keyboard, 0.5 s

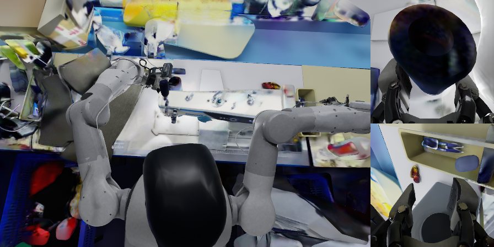R 604 976 374, 3 88 47, -6 47 -88, 48. L -35 1036 495, 88 47 -10, -11 -1 -99, 63. Camera 1149, 1 96 30, 100 -1 0

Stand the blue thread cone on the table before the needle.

L> a81 r52 s21 q11 x41
